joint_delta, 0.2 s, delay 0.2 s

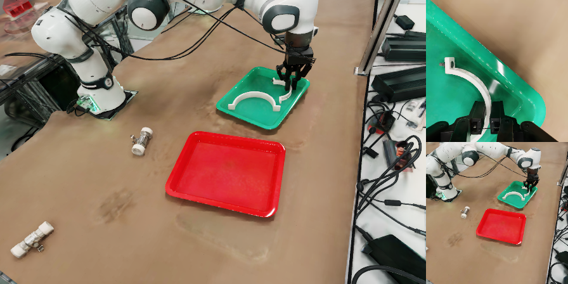R joints 15 65 15 -53 -17 116 -88, 726 305 25, 0 0 -100, 89 47 0, 6. Camera 838 -536 642, -35 56 -75, 90 41 -12

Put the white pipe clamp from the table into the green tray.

R504502497506497497503513
